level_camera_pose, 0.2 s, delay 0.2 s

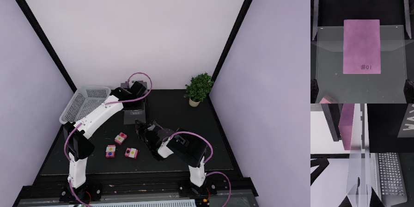R -97 698 451, -54 0 84, 0 100 0, 8. L -116 628 518, -4 84 54, 100 0 8, 80. Camera 847, 2 76 65, 100 -2 0
R476674363446500584500600500008 L471657379496584554600500508080

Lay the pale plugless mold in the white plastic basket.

R476675363446500584500600499000 L470663381493586551600502509080
